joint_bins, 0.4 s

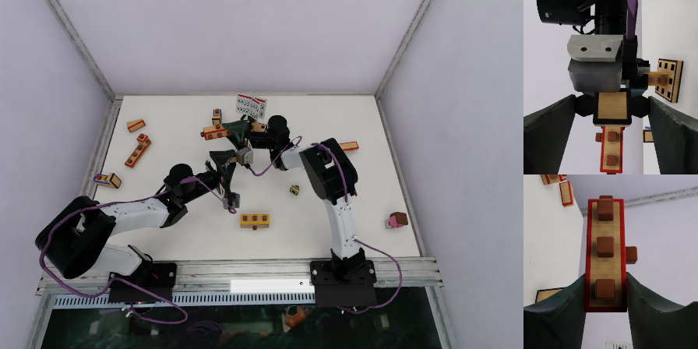R joints 27 127 71 57 -58 -78, 438 61 162, 8 100 0, 19 -2 98, 31. L joints -40 82 26 51 18 85, 308 30 184, 53 -84 -9, -14 1 -99, 64. Camera -154 -36 928, 48 -3 -88, -2 -100 2

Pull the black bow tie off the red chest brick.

130 131 134 128 107 126 0 129 125 128 122 101 128 64
